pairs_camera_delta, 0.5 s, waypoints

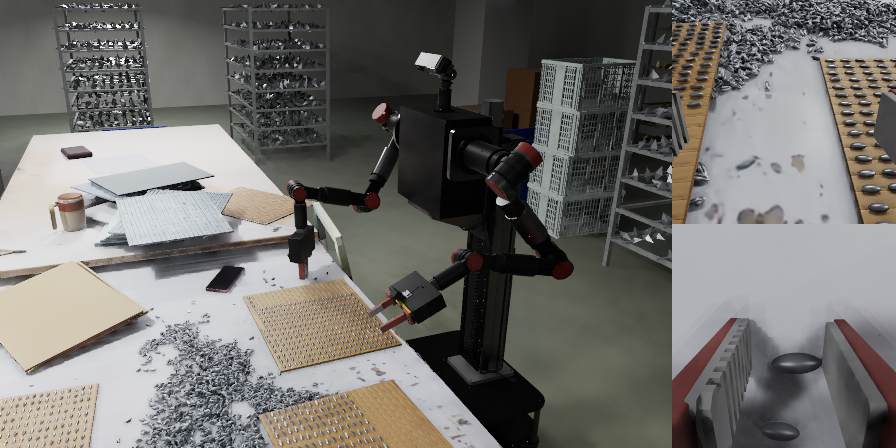R -113 175 2072, 3 94 33, 30 -32 90, 27. L 110 244 1508, -86 50 -14, -35 -35 87, 70. Camera 888, 0 -94 -34

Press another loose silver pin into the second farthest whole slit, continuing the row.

R: position x=+2 y=+0 z=+0 rotation rx=+0.2 ry=-0.1 rz=+0.1 grip=-13 | L: position x=+1 y=+2 z=+1
